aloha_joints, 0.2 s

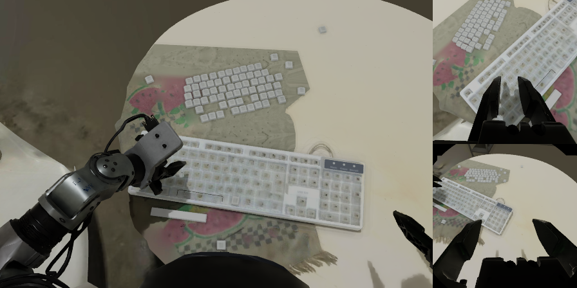R joints -9 -46 -47 -40 9 80 76, 240 -264 190, 71 36 -61, 43 -90 -4, 82. L joints -44 62 -34 -12 -50 44 -17, 322 113 67, 49 -51 -71, -76 -65 -5, 26. Camera 96 17 699, 38 4 -92, 10 -100 0
[-0.764, 1.091, -0.601, -0.201, -0.875, 0.773, -0.291, 0.32, -0.150, -0.810, -0.817, -0.694, 0.152, 1.398, 1.328, 1.00]

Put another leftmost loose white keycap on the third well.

[-0.911, 0.776, -0.478, -0.016, -1.077, 1.085, 0.197, 0.32, -0.150, -0.810, -0.817, -0.694, 0.152, 1.398, 1.328, 1.00]
